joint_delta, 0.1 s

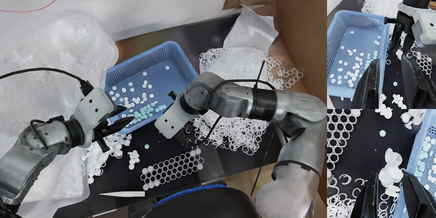R joints -65 -52 60 -19 16 27 63, 236 -24 94, -9 47 -88, 86 49 17, 24. L joints -96 95 -79 -29 -89 30 -33, 252 66 213, 24 -79 -57, -94 -34 7, 21. Camera 104 24 705, 27 -7 -96, -26 -97 0

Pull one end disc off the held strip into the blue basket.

R575469429550564383478476 L515473492489493486543499
